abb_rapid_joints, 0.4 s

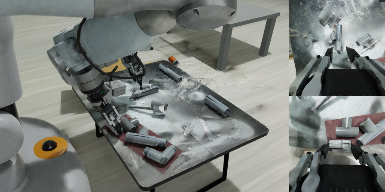R joints 26 70 -97 122 142 23 66, 299 -29 277, 31 2 -95, 7 -100 0, 62. L joints -41 -58 98 -107 -154 5 -52, 460 104 325, 27 -1 -96, -4 -100 0, 40. Camera 28 -651 823, 44 72 -54, 85 -52 0
T_ROB_R: MoveAbsJ [25.8,69.8,-97.3,122.3,142.0,23.4,66.1], vmax, fine, tool0;
T_ROB_R: g_MoveTo 61.6;
T_ROB_L: MoveAbsJ [-40.6,-58.4,98.1,-106.8,-153.7,4.7,-51.9], vmax, fine, tool0;
T_ROB_L: g_MoveTo 39.8;

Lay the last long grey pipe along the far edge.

T_ROB_R: MoveAbsJ [26.5,69.6,-96.8,123.2,142.6,23.4,66.8], vmax, fine, tool0;
T_ROB_R: g_MoveTo 72.1;
T_ROB_L: MoveAbsJ [-32.8,-59.2,95.6,-101.2,-148.9,5.4,-51.5], vmax, fine, tool0;
T_ROB_L: g_MoveTo 40.9;
